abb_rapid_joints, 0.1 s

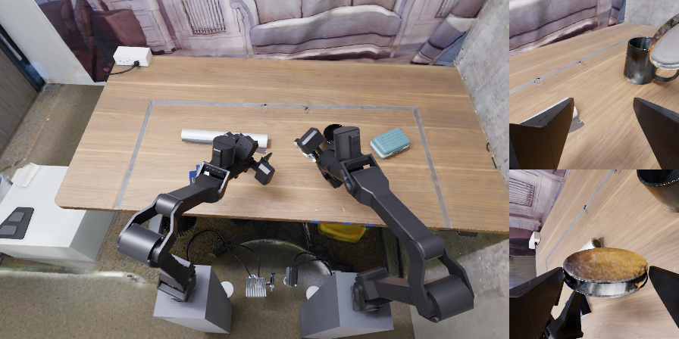R joints 20 75 52 -14 -8 60, 359 -95 177, 70 40 -59, -27 -62 -73, 81. L joints -21 89 40 27 18 10, 392 46 136, 72 -60 -35, -66 -75 -5, 57. Camera -134 34 903, 51 3 -86, 5 -100 -1
T_ROB_R: MoveAbsJ [19.9,74.6,52.0,-14.2,-7.9,60.0], vmax, fine, tool0;
T_ROB_R: g_MoveTo 81.3;
T_ROB_L: MoveAbsJ [-20.7,89.3,40.3,27.2,18.1,10.2], vmax, fine, tool0;
T_ROB_L: g_MoveTo 57.3;

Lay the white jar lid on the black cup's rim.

T_ROB_R: MoveAbsJ [19.9,74.4,50.6,-11.6,-6.0,57.1], vmax, fine, tool0;
T_ROB_R: g_MoveTo 78.6;
T_ROB_L: MoveAbsJ [-20.2,89.4,43.0,21.2,16.0,14.8], vmax, fine, tool0;
T_ROB_L: g_MoveTo 56.8;
